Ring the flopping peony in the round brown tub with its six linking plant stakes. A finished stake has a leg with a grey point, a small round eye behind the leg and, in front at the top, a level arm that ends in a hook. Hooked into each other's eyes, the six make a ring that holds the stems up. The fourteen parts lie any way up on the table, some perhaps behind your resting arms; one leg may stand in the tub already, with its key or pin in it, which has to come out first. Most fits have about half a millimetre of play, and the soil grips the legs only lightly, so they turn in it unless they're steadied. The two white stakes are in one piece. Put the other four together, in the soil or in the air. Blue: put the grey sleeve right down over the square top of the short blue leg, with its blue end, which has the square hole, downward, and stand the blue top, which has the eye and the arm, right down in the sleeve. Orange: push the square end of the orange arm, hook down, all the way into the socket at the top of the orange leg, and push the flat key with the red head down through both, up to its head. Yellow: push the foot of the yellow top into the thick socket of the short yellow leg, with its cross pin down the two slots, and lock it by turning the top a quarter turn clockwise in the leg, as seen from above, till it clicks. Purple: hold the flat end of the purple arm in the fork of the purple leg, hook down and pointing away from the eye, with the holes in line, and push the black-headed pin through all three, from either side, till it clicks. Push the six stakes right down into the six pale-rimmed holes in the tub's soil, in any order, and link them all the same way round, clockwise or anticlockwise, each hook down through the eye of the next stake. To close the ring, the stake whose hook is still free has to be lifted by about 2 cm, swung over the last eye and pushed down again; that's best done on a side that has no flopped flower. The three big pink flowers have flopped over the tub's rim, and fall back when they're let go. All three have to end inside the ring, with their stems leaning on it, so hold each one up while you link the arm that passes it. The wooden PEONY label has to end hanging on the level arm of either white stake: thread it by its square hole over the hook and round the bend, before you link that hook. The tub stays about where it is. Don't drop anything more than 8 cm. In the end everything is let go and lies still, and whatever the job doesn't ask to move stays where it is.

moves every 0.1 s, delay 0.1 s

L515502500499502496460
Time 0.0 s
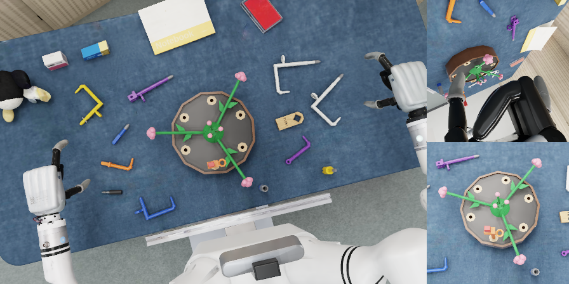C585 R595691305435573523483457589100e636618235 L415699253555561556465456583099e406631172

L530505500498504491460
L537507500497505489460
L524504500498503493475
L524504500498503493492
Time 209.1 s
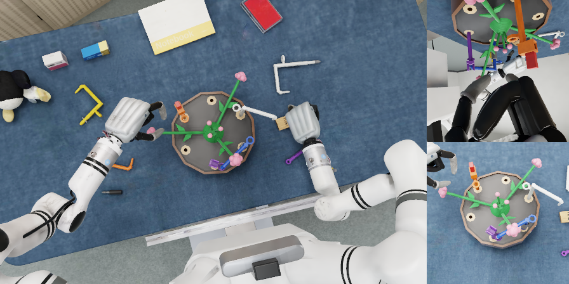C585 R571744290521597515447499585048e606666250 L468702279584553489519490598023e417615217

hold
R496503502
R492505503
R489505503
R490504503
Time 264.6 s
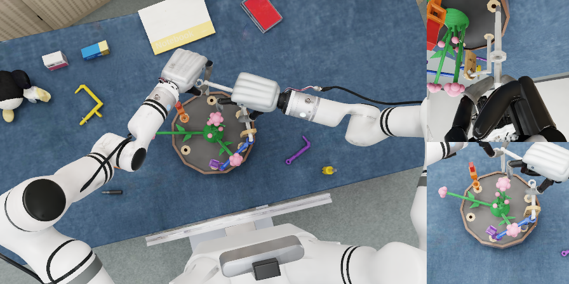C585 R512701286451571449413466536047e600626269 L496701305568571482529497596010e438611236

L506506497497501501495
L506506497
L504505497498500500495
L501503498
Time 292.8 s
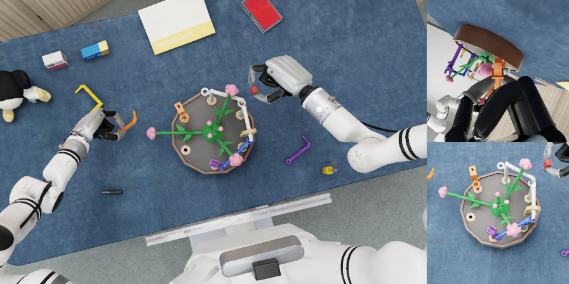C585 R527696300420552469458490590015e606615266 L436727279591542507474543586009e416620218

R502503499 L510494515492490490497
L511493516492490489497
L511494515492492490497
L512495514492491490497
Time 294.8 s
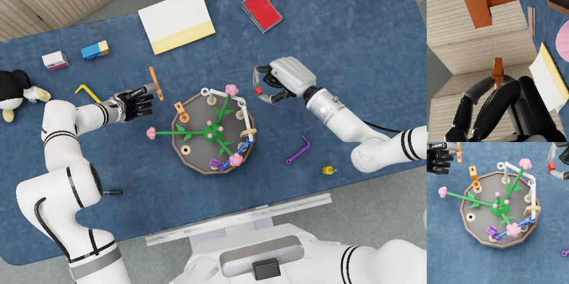C585 R528698300421552469458489590015e607617265 L462715308564495577489598516009e446623242

L514500500492492493497
L511500501493494494497
L508501498495496496497
L507501494
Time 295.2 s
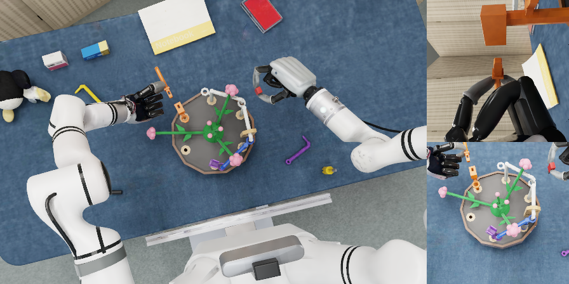C585 R528698300421552469458489590015e607617265 L467715309554498584498600504009e449623243

L506500494499498499497
L505499497499498499497
L504499497499499499497
L502499498
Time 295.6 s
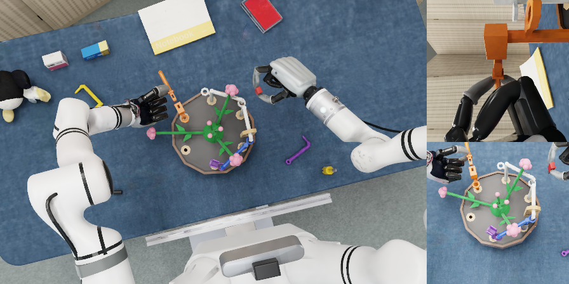C585 R528698300421553469458489590015e607617265 L469715306553499585500600501009e450621243

hold
hold
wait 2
L501501498
L502501496499501498497
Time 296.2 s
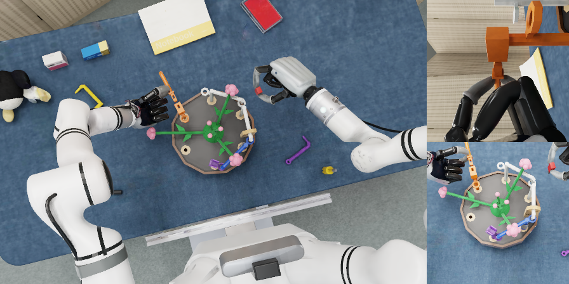C585 R528698300421553469458489590015e607617265 L469715306552499585500600501009e450621243

L502501497
L502501497
L502501496
L501500497
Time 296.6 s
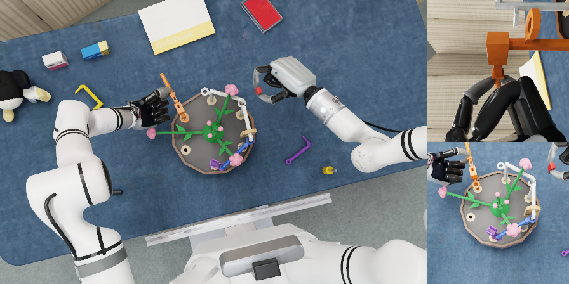C585 R528698300421553469458489590015e607617265 L470715305553499585502600500009e450621243

L501500499
L501500499
L501500498
L501500498
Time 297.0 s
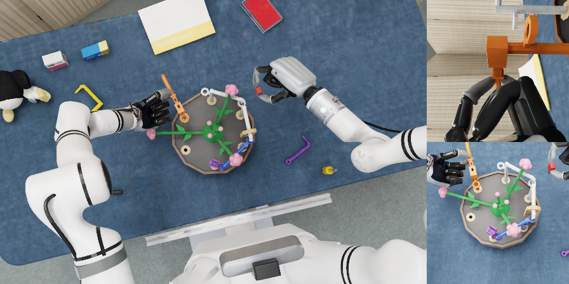C585 R528698300421553469458489590015e607617265 L471715304553499585502600500009e450621243

L501500498
L501500498
L502500496
L503500494
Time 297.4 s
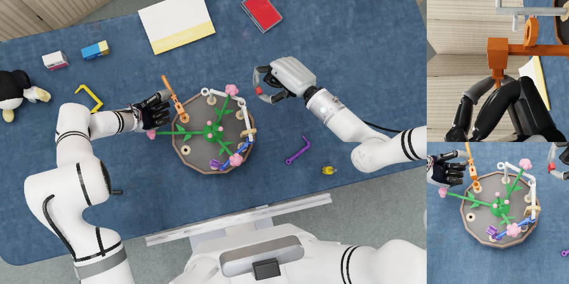C585 R528698300421553469458489590015e607617265 L471715303553499585502600500009e450620243

L503501494
L502501495
L503501494
L502501494
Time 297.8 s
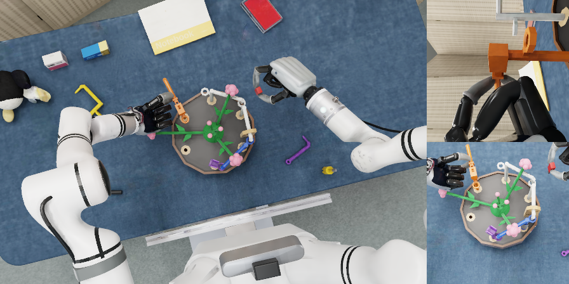C585 R528698300421553469458489590015e607617265 L472715301553499585502600500009e450618243

L502501496
L501501497
L501501497
L501501497
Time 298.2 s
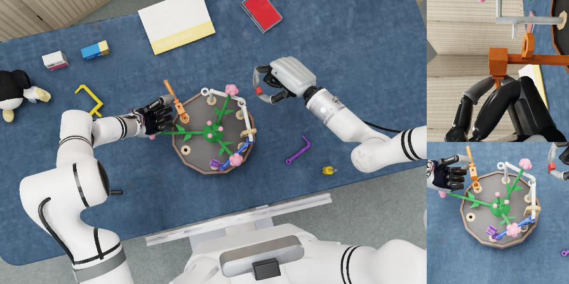C585 R528698300421553469458489590015e607617265 L473715300553499585502600500009e450617243

L501501497
L502501497
L502501497
L502501496
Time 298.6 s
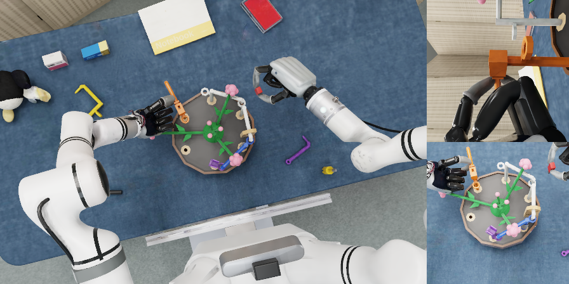C585 R528698300421553469458489590015e607617265 L473715299553499585502600501009e450617242

L502501496
L502501497
L501501497
L502501496
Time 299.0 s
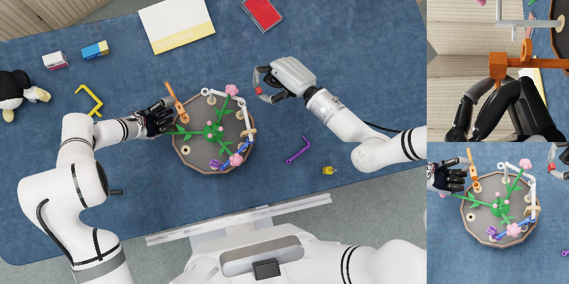C585 R528698300421553469458489590015e607617265 L474715299553499585502600501009e450616242

L502501496
L500500500500500500497
hold
hold
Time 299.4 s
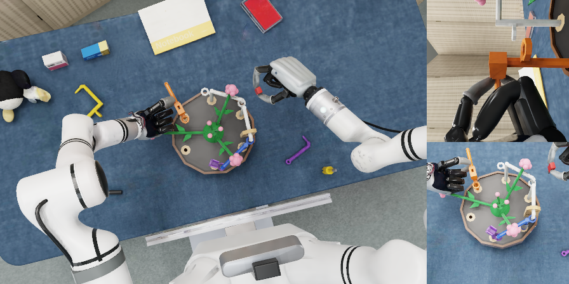C585 R528698300421553469458489590015e607617265 L473715299552499585501600501009e450616242

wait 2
L501501500499501499497
L501501499
L501501497
L501501497
L502501497
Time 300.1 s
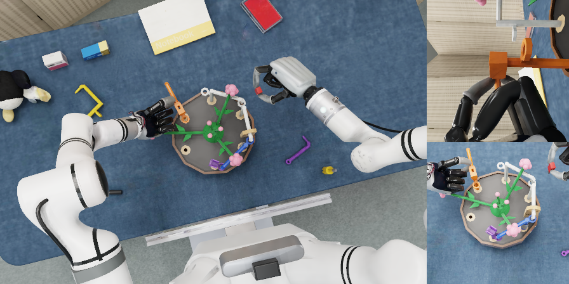C585 R528698300421553469458489590015e607617265 L473715299553499585502600501009e450616242

L502501496
L503501495
L500500500500500500497
hold
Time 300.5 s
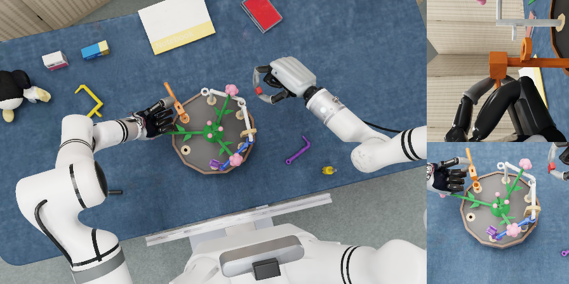C585 R528698300421553469458489590015e607617265 L473715298552498585502600501009e450616242

hold
hold
L501500499500500500524
L500500499500500500524
L500500500500500500513
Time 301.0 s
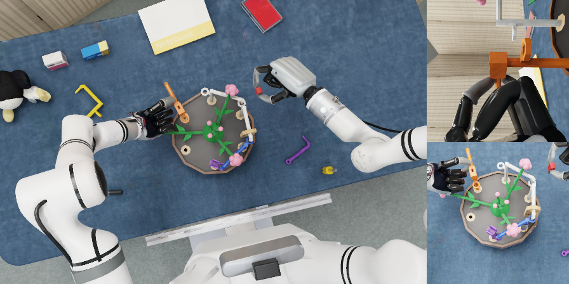C585 R528698300421553469458489590015e607617265 L473715298552498585502600501015e450616242

L499500501500500500505
L499500500
hold
hold
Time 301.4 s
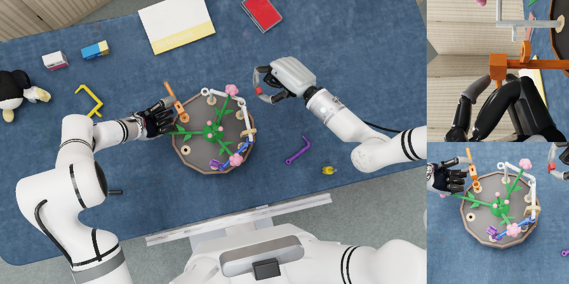C585 R528698300421553469458489590015e607616265 L473715298552498585502600501021e450615242

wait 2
R497485500 L498499497
R494471499 L496498494
R492468500 L496497495
R481483498 L495497494
R469493496498498500491 L494498492
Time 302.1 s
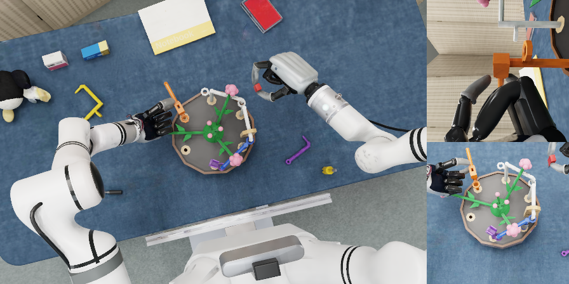C585 R526689300421553469458489590015e606609264 L473714296553498585502600501021e449614242

R468496494498498501491 L494499494
R470498495499498500491 L493498492
R468499494498499500491 L493496491
R463498494498498500491 L490492491501500502500
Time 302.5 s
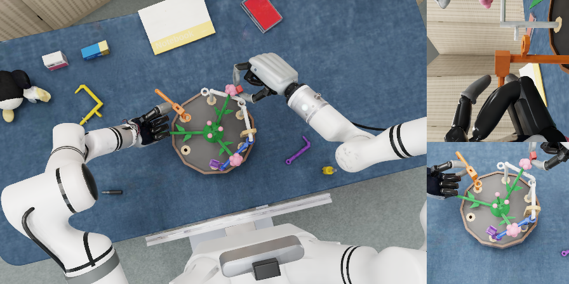C585 R514688298422552466456492589015e597609268 L470713293553499585502600501022e447612241

R463499494498498501491 L490489491503501503500
R469500495 L491490494502501503500
R470504495498498500491 L487483494504502505500
R467506496 L482476491506504508500
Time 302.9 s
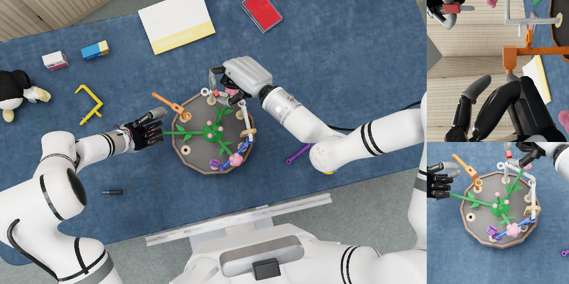C585 R500688296422551463454494589015e586611270 L467709289555498584498600504022e445606238

R468507494498498500491 L480476493506503508500
R468510494 L482475493507504509500
R468513496498499500491 L481473492507504510500
R469512494 L481475494507503509500
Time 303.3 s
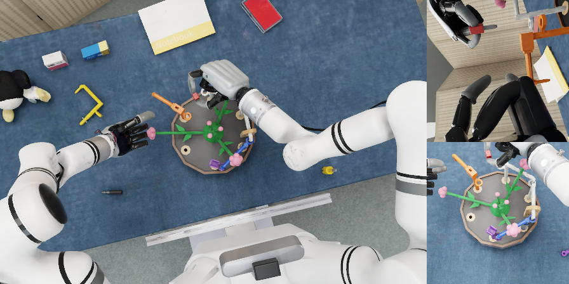C585 R487692294423551461453496588015e576615272 L459699285560498580486598513022e443596232

R474516495499498500491 L478480492508505511500
R475522495 L474483489509506513500
R485515497 L470493489510505513500
R495505497 L471503488510505513500
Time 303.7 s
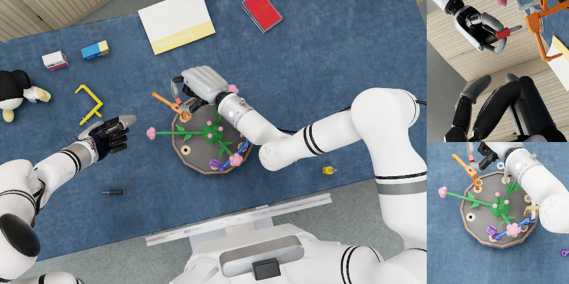C585 R477699292424550459451497587015e567621272 L450691280568499573471592528022e439587224

L473512489509503511500
L476514492508501508500
L480513493506500506500
L489506497503499503500
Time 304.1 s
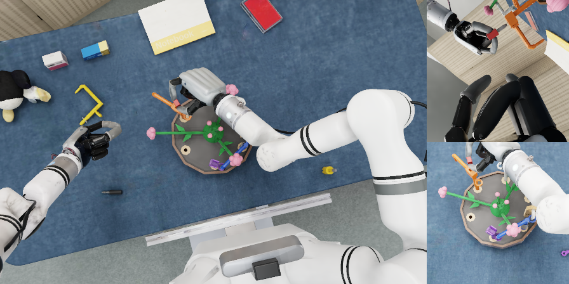C585 R477700292424550459451497587015e566622272 L440696275574503567459581542022e430589218

L494505499502500502500
L494506497503502504500
L491507497503501504500
L493506498503501502500
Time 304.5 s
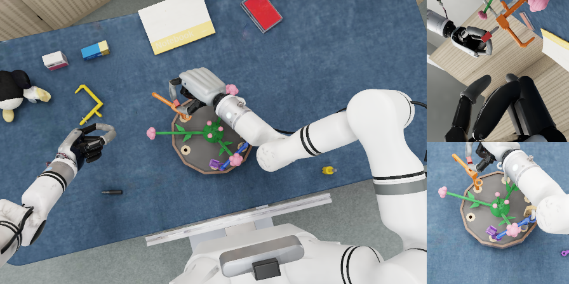C585 R477700292424550459451497587015e566622272 L437699274575504566455577546022e427592217

L494505498502501502500
L494505498502501502500
L495504498502501502500
L494505497502501503500
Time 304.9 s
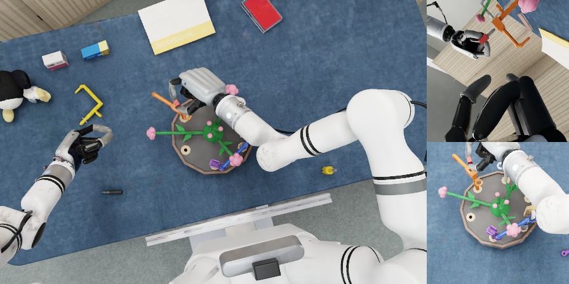C585 R477700292424550459451497587015e566622272 L435701273576505565454574549022e425594217

L496503498
L499502499
hold
hold
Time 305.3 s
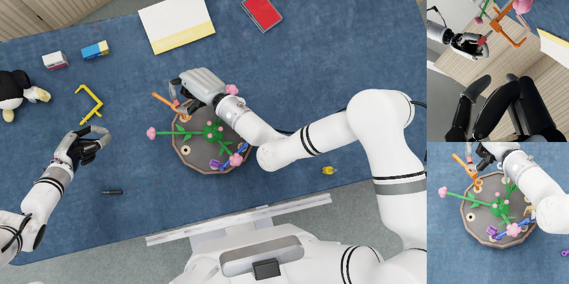C585 R477700292424550459451497587015e565622271 L433702272576505564453572551022e424596217

hold
Re490490497
Re478481494
Re473478490
Re471479488
R501499502e475483489
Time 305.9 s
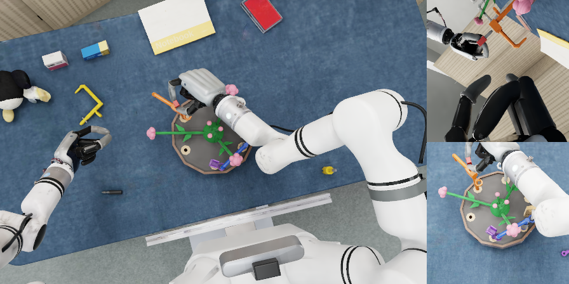C585 R476700291423549458451498587015e559617270 L433702272577505564453572551022e424596217

R500498503
R500498503
R500498502
R500498501
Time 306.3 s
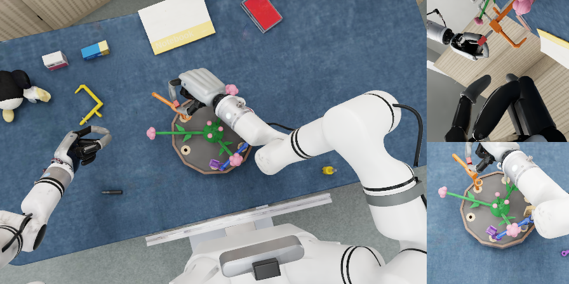C585 R477700292424550459451497587015e555615268 L433702272577505564453572551022e424596217

hold
hold
hold
hold
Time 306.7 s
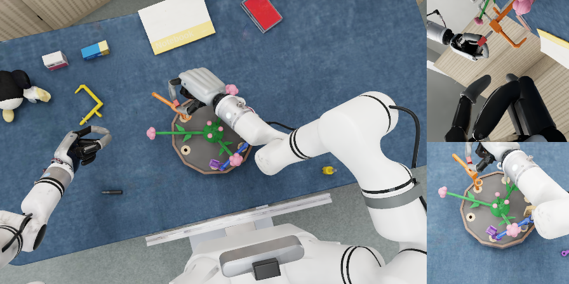C585 R477700292424550459451497587015e554614267 L433702272577505564453572551022e424596217

hold
hold
R499500500499493500491
R499501500498486499491
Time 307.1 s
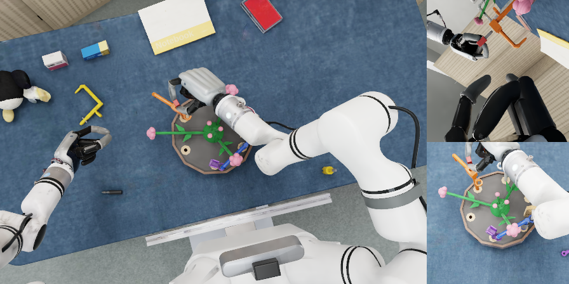C585 R476700292425550457449497586015e555614267 L433702272577505564453572551022e424596217

R501502503499483498491
R500502502499483498491
R500502501500483498491
R500503500500483498491
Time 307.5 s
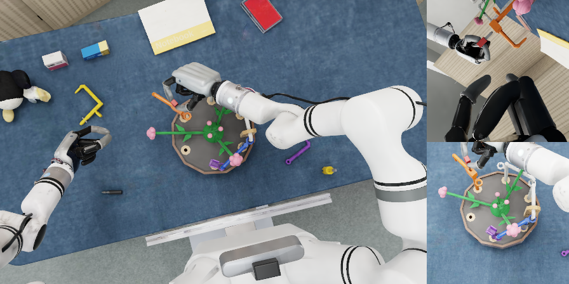C585 R475699292437549440431500572015e563614270 L433702272577505564453572551022e424596217

R501504501500483498491
R501504502501483498491
R502506502502489498491
R503506501503495498491
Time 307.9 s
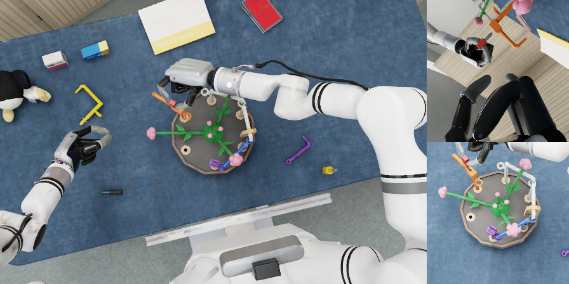C585 R475699292451547426417502556015e570620272 L433702272577505564453572551023e424596217

R501503499
hold
hold
hold
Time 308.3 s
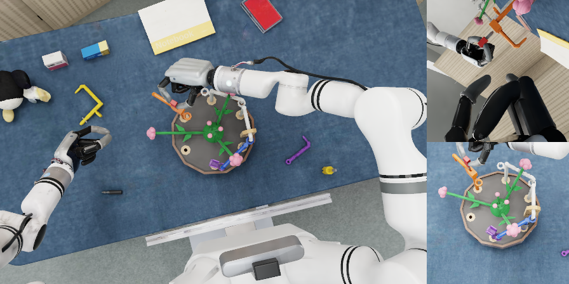C585 R475700292454549426416502554015e569620272 L433702272577505564453572551023e424596217

R500502500501499499491
R501504500
R501504500
R501504500
R501503500
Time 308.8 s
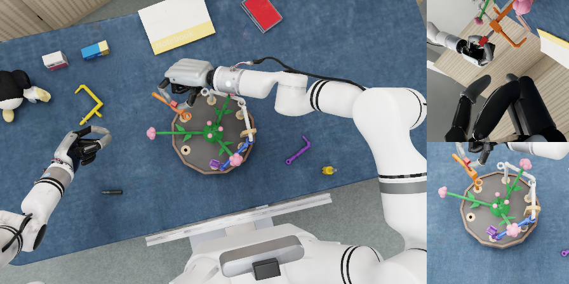C585 R475701292455550426415502553015e569621272 L433702272577505564453572551023e424596217

R501503500
R500502500
R500502500
R500503501
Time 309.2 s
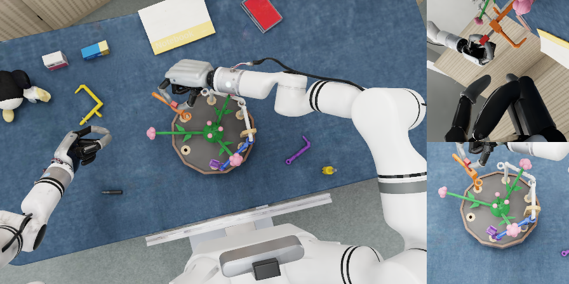C585 R475702292455550426415502553015e569622272 L433702272577505564453572551023e424596217

R500503501
R501503500
R501502500
R500502500
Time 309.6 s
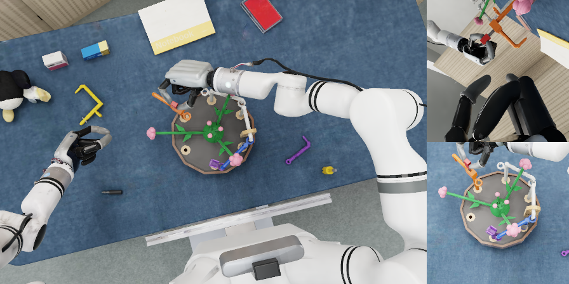C585 R475703292455550426415502553015e569622272 L433702272577505564453572551023e424596217

R500503500
R501503500
R501503501
R500502501
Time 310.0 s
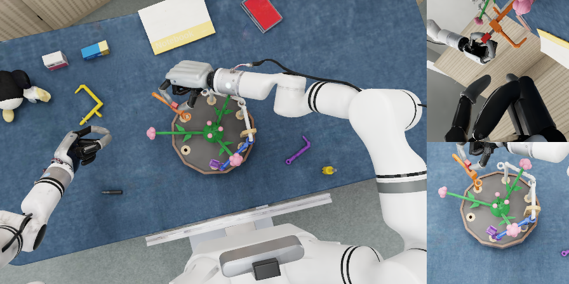C585 R475704292455550426415502553015e569623272 L433702272577505564453572551023e424596217

R500503500
R500505500
R501507500
R501506500
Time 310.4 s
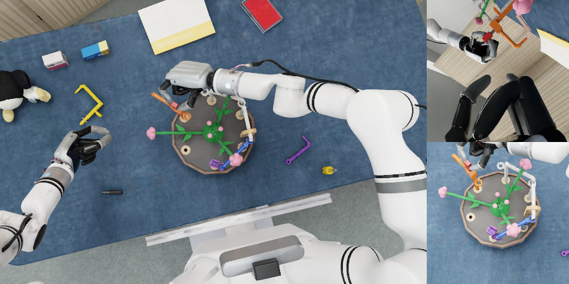C585 R475705292455550426415502553015e568624272 L433702272577505564453572551023e424596217

R501506500
R500506500
R501506500
R501504500
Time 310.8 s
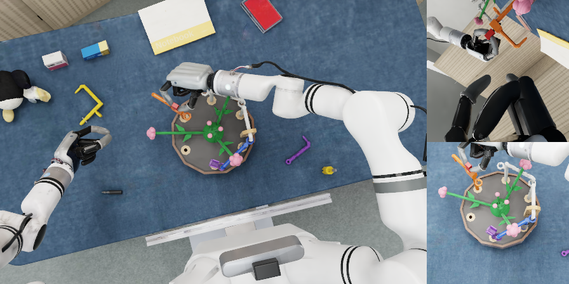C585 R475708292455550426415502553015e568626272 L433702272577505564453572551023e424596217

R500503500
R500502500
R501503500
R501503500
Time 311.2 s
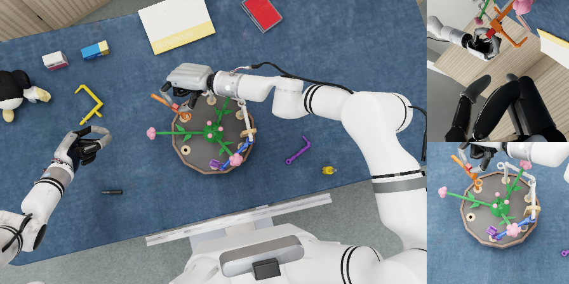C585 R475709292455550426415502553015e568627272 L433702272577505564453572551023e424596217

R501503500
R501504500
R500500500
hold
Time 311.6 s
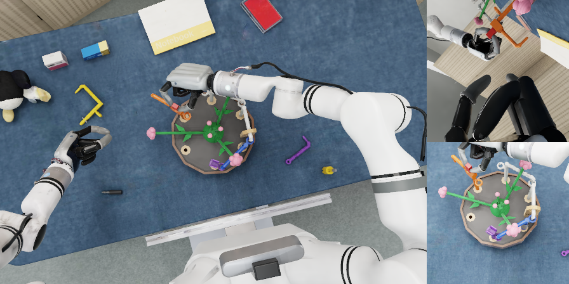C585 R475709292454549426415501553015e568628272 L433702272577505564453572551023e424596217

R501500500
hold
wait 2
R501500501500500501491
hold
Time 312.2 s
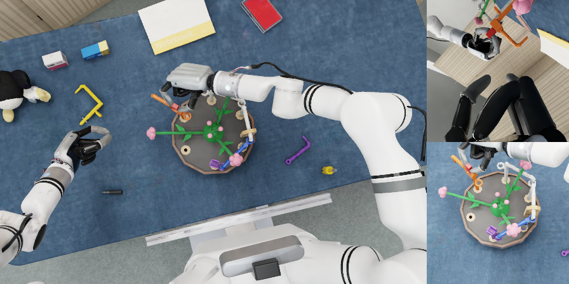C585 R475709292455550426415502553015e568627272 L433702272577505564453572551023e424596217

R501501500
R502502499
R502502499
R501503499
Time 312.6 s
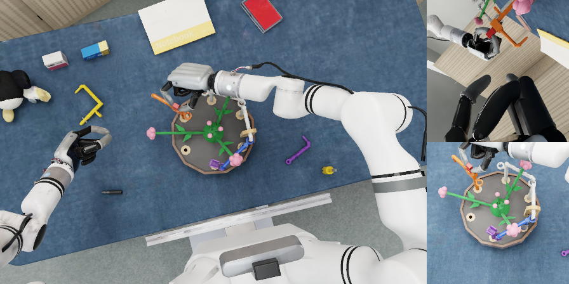C585 R475709292454549426415501553015e568628272 L433702272577505564453572551023e424596217

R501504499
R501505500
R502506500
R500500500
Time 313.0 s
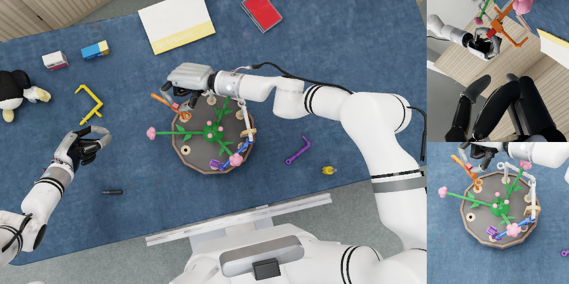C585 R475709292454549426415500553015e568628272 L433702272577505564453572551023e424596217

R500500500500500500491
hold
hold
hold
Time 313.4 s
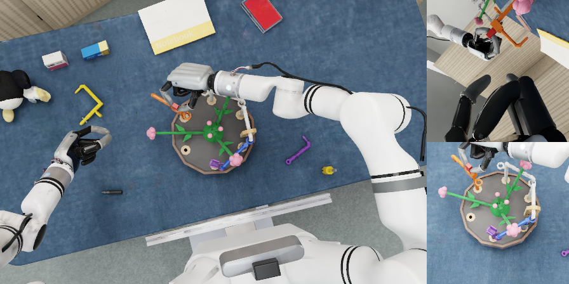C585 R475709292454549426415500553015e568628272 L433702272577505564453572551023e424596217

hold
R500501500500500500524 L500500500500500500496
R500501500500500500524
R500500500500500500513
R501500500500500500505
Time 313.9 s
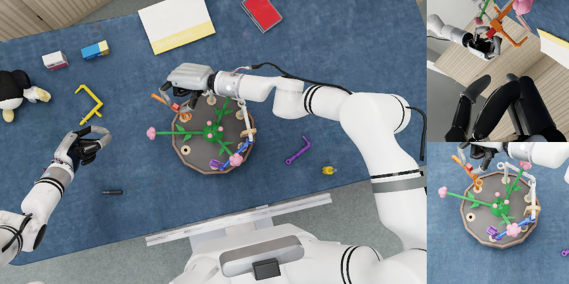C585 R475709292454549426415500553025e568629272 L433702272577505564453572551023e425596217

hold
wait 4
R502497505 L504507502503497507500
R505494509 L509514504505494514500
R509490515 L510516505506490514500
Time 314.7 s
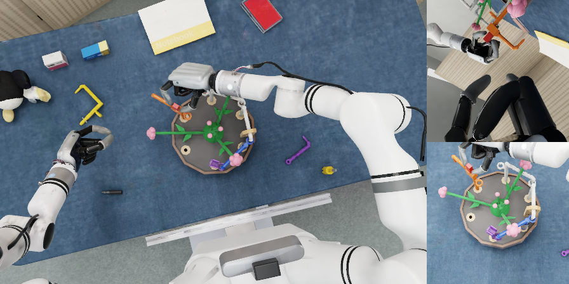C585 R476708293454548426415501553026e568628272 L435704272576510564447566553023e426598221

R511487517 L508516505506490516500
R518483516502500500500 L508514504504491513500
R524479513502501500500 L509512504503491510500
R526478512501502501500 L509510505502492510500
